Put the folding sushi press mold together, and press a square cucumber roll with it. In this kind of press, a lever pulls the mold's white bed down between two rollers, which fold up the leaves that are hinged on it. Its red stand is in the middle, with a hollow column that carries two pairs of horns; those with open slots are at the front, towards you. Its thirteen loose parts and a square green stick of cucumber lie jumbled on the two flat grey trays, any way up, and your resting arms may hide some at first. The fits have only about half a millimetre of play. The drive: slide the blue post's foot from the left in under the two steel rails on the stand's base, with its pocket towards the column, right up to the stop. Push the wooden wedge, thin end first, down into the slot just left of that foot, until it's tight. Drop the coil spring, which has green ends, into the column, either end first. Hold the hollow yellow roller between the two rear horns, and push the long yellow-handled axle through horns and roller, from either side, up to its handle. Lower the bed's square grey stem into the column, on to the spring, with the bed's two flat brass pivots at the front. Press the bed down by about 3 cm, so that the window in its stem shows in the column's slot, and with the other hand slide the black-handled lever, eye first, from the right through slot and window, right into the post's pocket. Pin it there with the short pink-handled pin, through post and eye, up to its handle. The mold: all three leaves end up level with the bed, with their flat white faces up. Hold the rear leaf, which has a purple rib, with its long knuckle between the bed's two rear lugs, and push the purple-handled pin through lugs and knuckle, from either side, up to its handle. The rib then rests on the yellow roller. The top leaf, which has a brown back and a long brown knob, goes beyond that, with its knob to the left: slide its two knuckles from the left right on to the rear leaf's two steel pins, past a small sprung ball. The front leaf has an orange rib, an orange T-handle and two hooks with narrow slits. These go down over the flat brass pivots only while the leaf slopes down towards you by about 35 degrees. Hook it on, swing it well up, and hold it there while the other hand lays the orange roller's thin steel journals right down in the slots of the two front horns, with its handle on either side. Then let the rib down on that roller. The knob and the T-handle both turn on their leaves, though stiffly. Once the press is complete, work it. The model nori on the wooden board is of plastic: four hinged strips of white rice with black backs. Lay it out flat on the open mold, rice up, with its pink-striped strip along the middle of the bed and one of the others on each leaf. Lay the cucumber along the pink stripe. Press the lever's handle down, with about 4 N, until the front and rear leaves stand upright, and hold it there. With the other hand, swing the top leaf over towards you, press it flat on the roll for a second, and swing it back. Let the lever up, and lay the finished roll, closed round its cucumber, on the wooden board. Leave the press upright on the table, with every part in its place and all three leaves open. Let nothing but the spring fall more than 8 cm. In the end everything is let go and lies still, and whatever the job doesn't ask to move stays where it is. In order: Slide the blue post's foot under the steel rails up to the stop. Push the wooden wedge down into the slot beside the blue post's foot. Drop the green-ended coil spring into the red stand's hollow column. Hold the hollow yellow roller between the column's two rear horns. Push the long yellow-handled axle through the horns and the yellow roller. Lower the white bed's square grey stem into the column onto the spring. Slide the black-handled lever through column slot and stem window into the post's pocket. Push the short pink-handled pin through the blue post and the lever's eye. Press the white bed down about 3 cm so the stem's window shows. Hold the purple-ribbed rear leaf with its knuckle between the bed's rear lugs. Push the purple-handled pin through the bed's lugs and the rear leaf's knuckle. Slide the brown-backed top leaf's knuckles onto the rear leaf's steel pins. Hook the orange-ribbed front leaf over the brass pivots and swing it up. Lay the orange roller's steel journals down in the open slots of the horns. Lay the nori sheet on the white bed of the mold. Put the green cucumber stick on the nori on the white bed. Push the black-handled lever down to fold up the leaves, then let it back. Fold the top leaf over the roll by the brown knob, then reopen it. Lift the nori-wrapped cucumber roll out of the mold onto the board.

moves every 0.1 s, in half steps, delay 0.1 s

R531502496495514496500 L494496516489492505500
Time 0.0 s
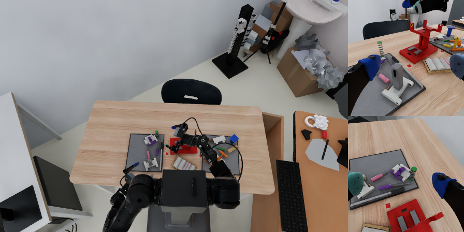C562 R490756356415538537537495593095e559740291 L460767315564499577577498436095e440726244

R562504492490528492500 L490494531476482511500
R550504492492522496500 L496490522485488506500
R548500492492522496500e544488475 L499490520485490506500e480472492
R562500492490530492500e549484469 L493494532476482511500e474466494
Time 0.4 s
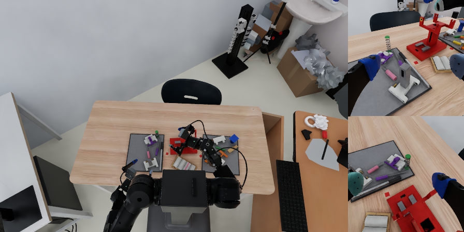C562 R499757355422543546550498587095e563740285 L457766321555512582583496445095e441724241

R548506489493518490500 L502492518483492507500
R541502486492518496500 L501490519483492507500
R562502492491530494500 L490496531475482512500
R549504493493520493500 L497490524486490507500
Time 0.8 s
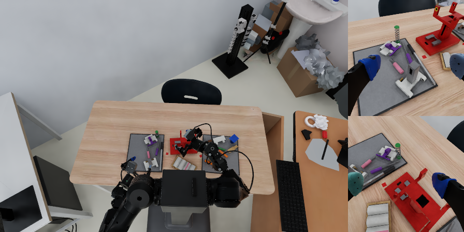C562 R509757353433550555564500577095e570738280 L456766326545529585589494455095e438720240

R546502490493520493500 L499488523487490506500e491492504
R564500490490530492500 L491494533476482511500e488496508
R548502492492520496500 L500488524486490507500
R545500491494520495500 L500486524486492507500
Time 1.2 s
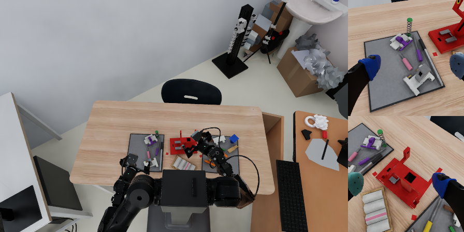C562 R520758352446557562576501565095e573737274 L454765331533543584594495466095e436719240

R563502489490530492500 L492492534476484511500
R548502492494520495500 L499484530488490508500
R548500492494520495500 L502486528487492506500
R564504488490530492500 L494496531475484510500
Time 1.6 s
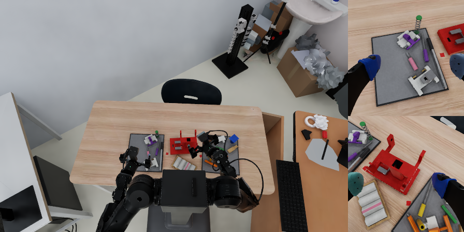C562 R529759350458562566585501553095e576735269 L452764336522556580597498475095e435721244

R548502492493520493500 L502488528487492506500
R546502493493520493500 L504488527487492506500
R564502490490528492500 L493494532476484511500
R549500491494522495500 L499486530488490508500
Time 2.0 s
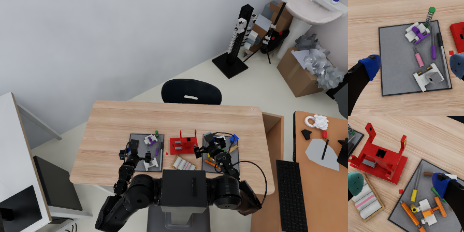C562 R539760348473568568593499538095e577733266 L449763341509569572599501486095e432725251

R549500491493522493500 L499488530487490509500
R564502488489528491500 L491500530473484511500
R549500493494520495500 L494490531487490509500
R542500493494518495500 L498496511
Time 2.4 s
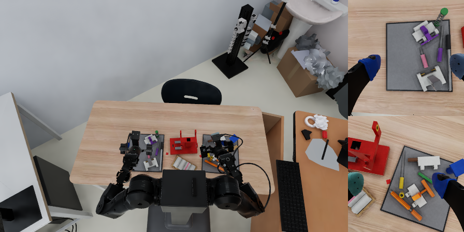C562 R550760346487573567598497522095e579732263 L449761348498577564600506495095e429728264

R548502492493522493500 L502506499
R550500492494522495500 L502504499
R530500494496512498500 L501504497
R525500495497510495500
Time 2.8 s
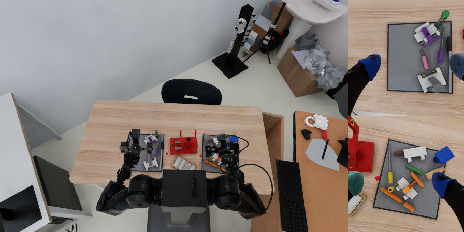C562 R558761345498576565599494509095e580731262 L449761348497578563600507496095e429729266

R525502495495512496500
R527500496495512496500
R525500497498510497500
R523500499499510496500
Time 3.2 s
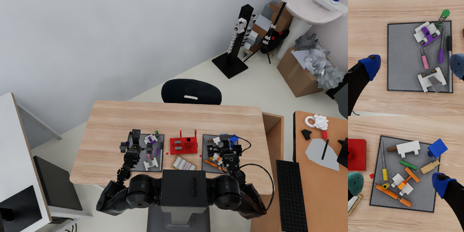C562 R562761344504578562600493503095e580730262 L449761348497578562600507495095e429729266

R522500497498510497500
R519502496496508498500
R521502498496508498500
R518502498499506498500
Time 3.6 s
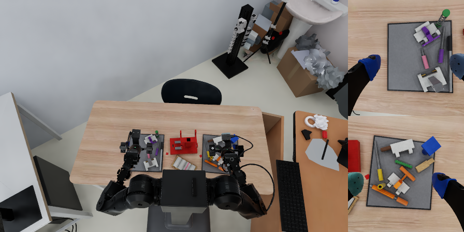C562 R565761343508579561600491498095e580730262 L449761348497578562600507495095e429729266

R512500499
R507500500
R504500499
R504500499
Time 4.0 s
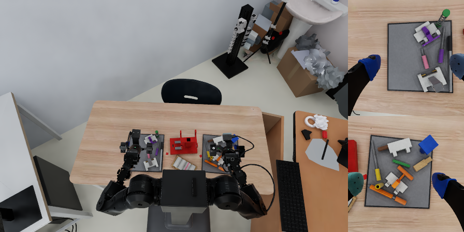C562 R566761343509579561600491497095e580730262 L449761348497578562600507495095e429729266

R504500499
R504500499
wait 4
R508512512495514506461
R514522524489528512461
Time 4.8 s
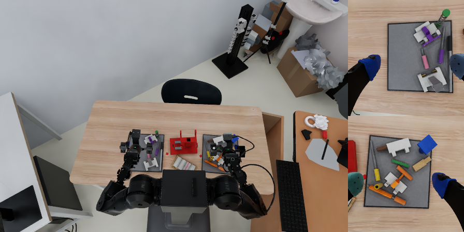C562 R567762343511580559599491494088e580730263 L449761348497578562600507495095e429729266

R515526533489534515475
R518528534489534512493
R521528534488534511500
R521530534487534513500e462526555
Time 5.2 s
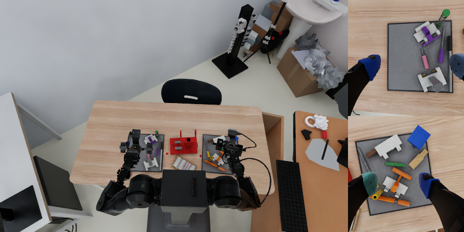C562 R572767348518586549596497471056e576734271 L449761348497578562600507495095e429729266

R521528534487534513500e459524557
R520528533487536513500
R524526535489536512500
R521528534489536512500
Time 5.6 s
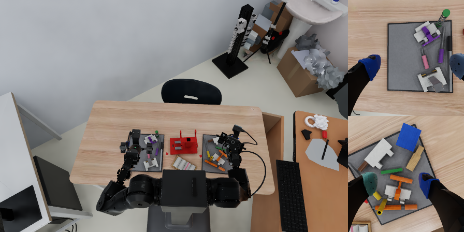C562 R578773354521591535585500448056e570738282 L449761348497578562600507495095e429729266

R517528532486534512500
R514524531488528511500e462496562
R509516523493520507500e462498548
R500516517497512509500
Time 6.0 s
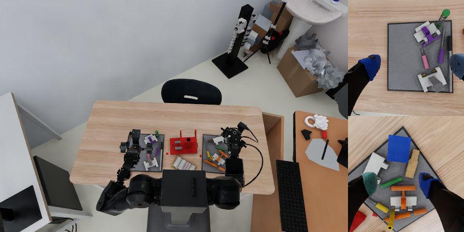C562 R583778359523595522571500429056e566737293 L449761348497578562600507495095e429729266

R503516515497508507500
R503514515498506504500
R499512513499504503500e476498521
R496510512501504504500e473500521
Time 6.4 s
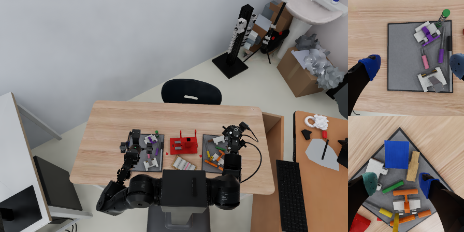C562 R585782361522596518566499425056e563736298 L449761348497578562600507495095e429729266

R495510513500506507500
R499508513501504504500
R498506511
R494502509
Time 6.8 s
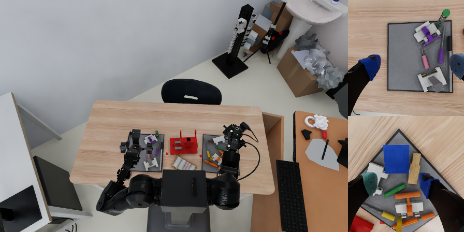C562 R586784362521596517563500422056e560736301 L449761348497578562600507495095e429729266

R491498508e487498509
R493496507e488500508
R491498508
R493496507
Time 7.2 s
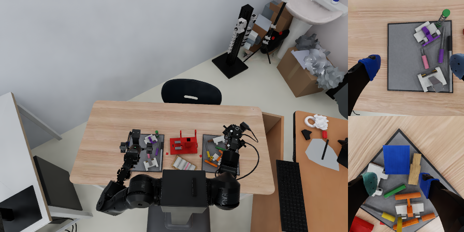C562 R586785362520596517563500422056e559736301 L449761348497578562600507495095e429729266

R496496505
R498498504
R497500502
hold
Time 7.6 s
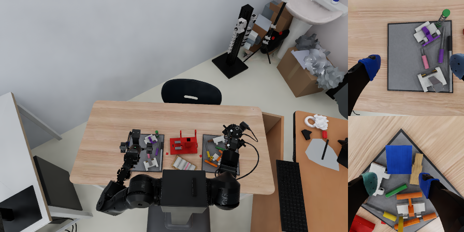C562 R586784363520596518563501423056e559735302 L449761348497578562600507495095e429729266

hold
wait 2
R504518502
R508534504
R506538501
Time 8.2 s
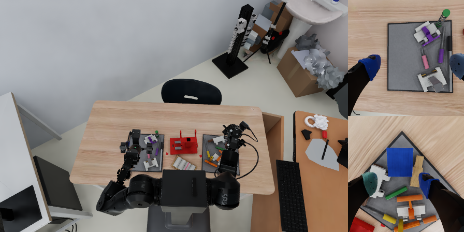C562 R586786363521596518564501423056e558735302 L449761348497578562600507495095e429729266

R504532502
R502522503
R502518503
R499510503498500501460
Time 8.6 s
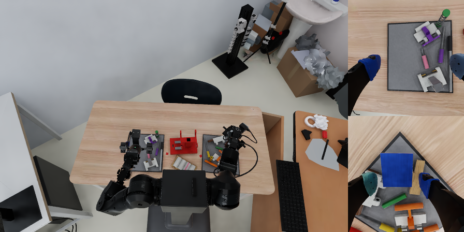C562 R588792364521596518564500423056e558734304 L449761348497578562600507495095e429729266

R498504501498500501460
R498500501500500500460
R500498500500500500460
R500500500500500500460
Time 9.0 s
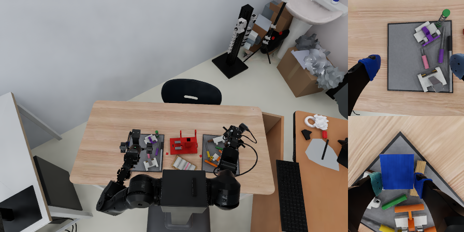C562 R588793364520596517564500423040e558733305 L449761348497578562600507495095e429729266

R500500500500500500460
R503486498499500498490
R507472495
R510450500e493508493
R510438500e491506494
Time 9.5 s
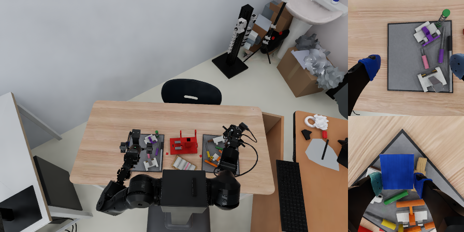C562 R587789363519597516564500423040e558733305 L449761348497578562600507495095e429729266

R503458505
R499482506
R502498499
hold
